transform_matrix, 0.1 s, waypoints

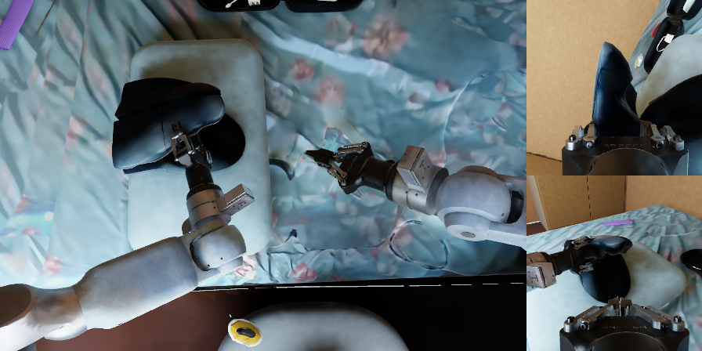R 451 37 330, 45 70 -55, 84 -54 0, 3. L 560 288 241, 94 28 -21, -8 -42 -91, 50. Camera 200 130 1092, 27 -1 -96, -3 -100 0
right matrix: 0.297 0.840 0.453 0.451 0.463 -0.542 0.701 0.037 0.835 0.002 -0.550 0.330; gripper: 0.003
left matrix: 0.339 -0.076 0.938 0.560 -0.864 -0.418 0.279 0.288 0.371 -0.905 -0.207 0.241; gripper: 0.050

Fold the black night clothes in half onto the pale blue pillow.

right matrix: 0.292 0.847 0.445 0.451 0.467 -0.532 0.706 0.037 0.835 0.002 -0.551 0.330; gripper: 0.040
left matrix: 0.338 -0.092 0.937 0.559 -0.867 -0.418 0.272 0.287 0.366 -0.904 -0.221 0.237; gripper: 0.014
